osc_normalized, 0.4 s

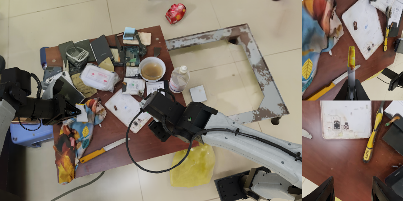R 271 -54 122, 24 22 -94, 53 -84 -6, 42. L 373 204 140, -3 -61 -79, 4 -79 61, 6. Camera 146 12 768, 31 -9 -95, -25 -97 1

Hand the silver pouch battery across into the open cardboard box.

[0.017, -0.039, -0.136, -0.099, 0.081, -0.175, 0.16, 0.241, 0.473, 0.022, 0.575, -0.036, 0.297, 1.00]
